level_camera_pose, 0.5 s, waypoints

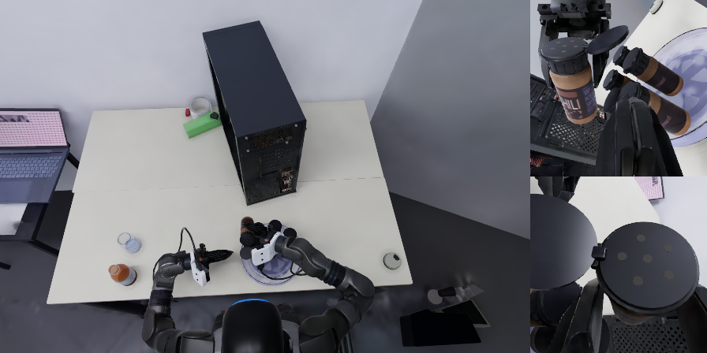R -60 936 311, -84 35 42, -5 -81 58, 41. L -121 970 258, 96 12 23, 3 82 -57, 0. Camera 1117, -1 88 47, 100 1 0
R485734328416535542495419558041 L470743314596512523503582443000

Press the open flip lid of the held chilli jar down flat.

R485733328416533542496418557000 L470742314596512523503582443000
